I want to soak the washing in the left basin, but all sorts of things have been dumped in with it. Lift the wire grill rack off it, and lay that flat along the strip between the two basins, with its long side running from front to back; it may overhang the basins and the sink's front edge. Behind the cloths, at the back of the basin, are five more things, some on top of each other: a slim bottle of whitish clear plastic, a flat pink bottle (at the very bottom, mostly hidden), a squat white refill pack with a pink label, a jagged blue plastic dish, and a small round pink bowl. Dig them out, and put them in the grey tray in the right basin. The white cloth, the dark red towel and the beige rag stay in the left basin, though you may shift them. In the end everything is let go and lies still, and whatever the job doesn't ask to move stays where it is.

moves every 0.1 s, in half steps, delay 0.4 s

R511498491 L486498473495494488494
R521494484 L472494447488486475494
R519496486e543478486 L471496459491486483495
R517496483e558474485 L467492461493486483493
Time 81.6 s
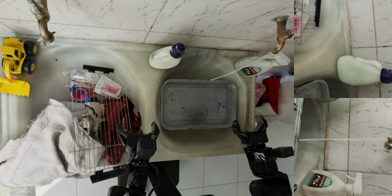C602 R637644226486525596599501514107e650629088 L524649225512560579599502484107e507641114

R520496480 L471494443488486473494
R517498483 L457500458489484485495e472486474
R517496483e541472487 L454498450488482479493
R522494480e550464484 L449500439486480475494
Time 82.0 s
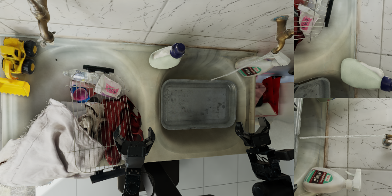C602 R640642224486525596599502514107e654626086 L522647216518562576598485489100e512641110

R517500483 L461504459489486483495e474472452
R517500483 L466504457489486483492e458454430
R522494482e525468484 L469502437484486475493
R517496485e531470489 L468506451487488485495
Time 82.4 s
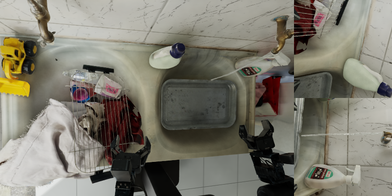C602 R644641221486525596599502514107e659622083 L517646208520565573596472499093e510638105

R517498483 L466506453487488485493
R522496480 L469498443488486475494e475422420
R517498485 L468504455489488483495e472422427
R517496483e515472487 L473506445485490485493
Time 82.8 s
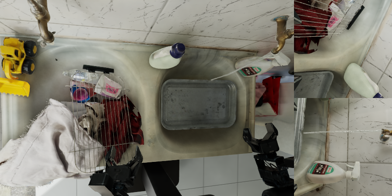C602 R648640218486525596599502514107e664617080 L511645198524567571590457510084e505630093

R522492480e517466483 L471498439486486475493
R517498483 L470502455487488483495
R517500483 L470502453487486483493e492430455
R522496482 L469498441488486475494e494416449
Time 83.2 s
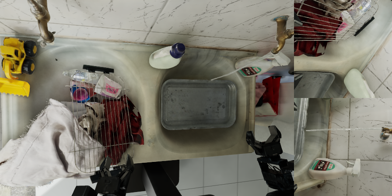C602 R651639214486525596599502514107e667611077 L507644189529567568580444520076e502618080

R519498486 L472506449487490485500
R519500484e513472489 L472506451487488483492
R524496480e513464487 L471500441486484473493
R517502483 L472504455489488483495e496442478
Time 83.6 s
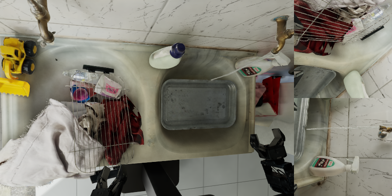C602 R654638212485525596599502515107e668607075 L502643180534567566570435530069e501608073

R517500483 L475520460489490485492e493452483
R520496482 L478530454488488479492
R521500484 L481528460488488481495
R515502487e510478495 L488526473491492485490
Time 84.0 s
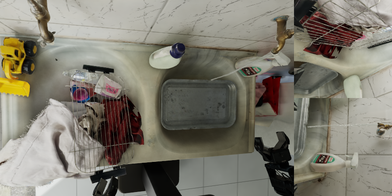C602 R659637208486525596599502514107e669602072 L496643170539566564555428542061e501597067

R511500491e514478497 L492528481493494487491e486478499
R509502491 L491528483495494490493e484478499
R509500493 L495524484495496492500
R506500495 L495520488497496494500
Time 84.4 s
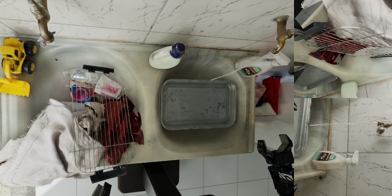C602 R661636206486525596599502515107e669599071 L493648163542566563544425549052e500591065

R506500495 L497516492496498496500
R506500495 L497512494498498496500e486482501
R506500497e510488501 L496510496498498496500e484478501
R504500496e512488501 L497512490
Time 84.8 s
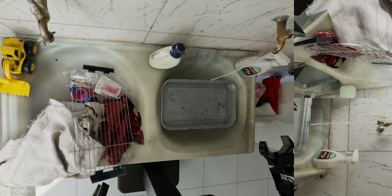C602 R663636204485525596599501515107e670596070 L491653160544565562536424554045e498589065

R502502496 L499510492496498496500
R504502496 L499510494
L498506496
Le492488501
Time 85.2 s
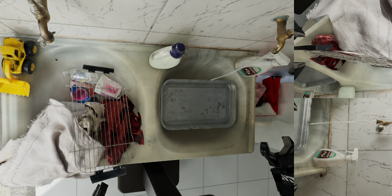C602 R664636204486525596599502514107e670595070 L491655159545564562534423555045e497587066

Le492488501
L502502496
hold
hold
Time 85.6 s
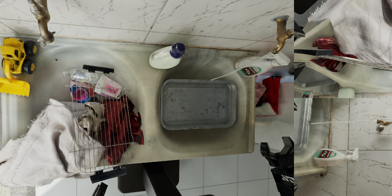C602 R664636203486525596599501514107e671594070 L490656159545564562532423556045e496586066

hold
L511512513500500500493
L518522524500500500493
L522520528500502500495
L518516524502502500491
L516512519502500500492e488500505
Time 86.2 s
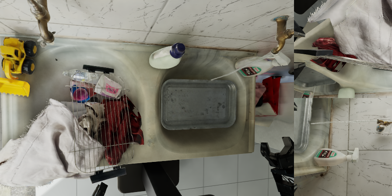C602 R664636203486525596599501514107e671594070 L491657158545564562532424556044e495586066

L513512517500500500494e486492505
L511510509
L507508507
L507506509
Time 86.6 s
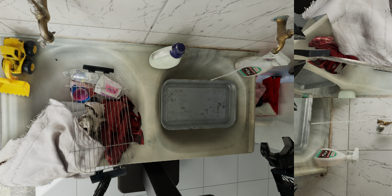C602 R664636203486525596599501514107e671594070 L494661163545564562532424556034e494589067

L507506511
L505506510e490494503
L503504506e490488503
L504504500500500502470
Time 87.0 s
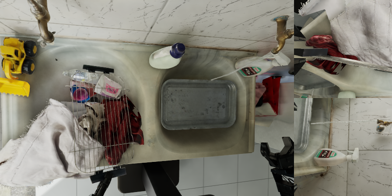C602 R664636203486525596599501514107e671594070 L496663165545565561532424556031e492588068

L504502500500500502470
L502500502500500500482
L500500502500500500492
L500500500500500500492
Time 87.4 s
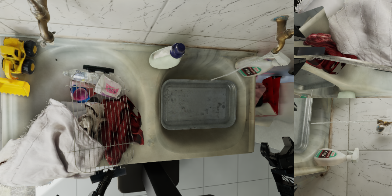C602 R664636203486525596599501514107e671594070 L497664166545565561533424556025e491588069

L500500500500500500492
L507486493511500489492
L514470483522500478492
L516460479524498472492
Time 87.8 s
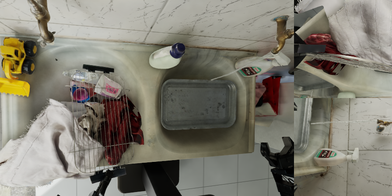C602 R664636203486525596599501514107e671594070 L497664166545565561533424556009e492588068

L512462479524498474491
L512464479524498474491e513494493
L510462481524496474492e506490495
L512464475522498474492
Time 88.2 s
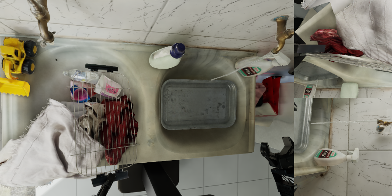C602 R664636203486525596599501514107e671594070 L499660164551554567525416548010e494588067

L514464475522498474492
L505478490515498485492
L500492502506498497492e498494500
L498496504e494490499
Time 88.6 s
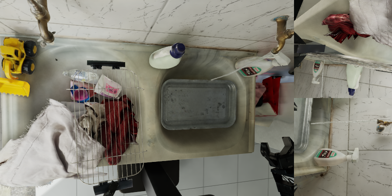C602 R664636203486525596599501514107e671594070 L503653159559531574508406533009e496588066

L502494500
L502494502
L500494502
L500494502
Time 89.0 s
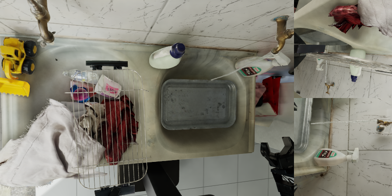C602 R664636203486525596599501514107e671594070 L504650157561520577500403525009e498589066

hold
hold
hold
hold
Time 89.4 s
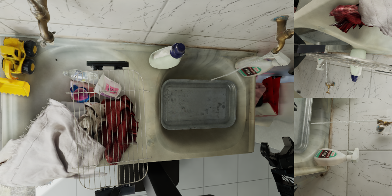C602 R664636203486525596599501514107e671594070 L504649157561520577500403525009e498588065

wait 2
L527512494
L553524489500502498492
L569528486e525494490
L545516494e501482494
L549518486500502498492
L560526483
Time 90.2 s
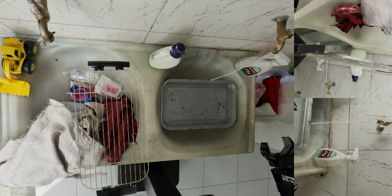C602 R664636203486525596599501514107e671594070 L509651155561520577500403525009e500588065

L572528484500504498492e512492495
L547516494e484482501
L549518486
L560528483500504498492
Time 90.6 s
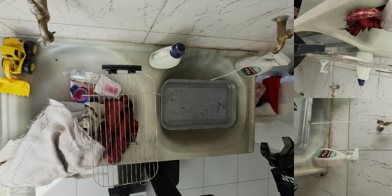C602 R664636203486525596599501514107e671594070 L517655153562519576500403524009e503587063

L570532484e504506500
L543518496e478496504
L539528489
L545546490500502498492
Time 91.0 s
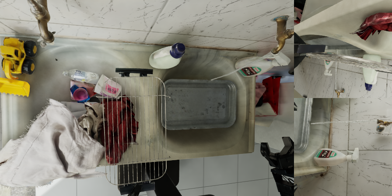C602 R664636203486525596599501514107e671594070 L529661150564519575501403524009e504586063

L551550492e491532511
L532528501e473516512
L524526496
L520534498
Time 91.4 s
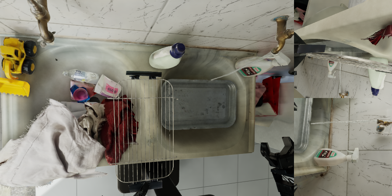C602 R664636203486525596599501514107e671594070 L537666149564518575500403523009e504587063

L518534500e483524513
L514526501e477518514
L514522497
L514518497
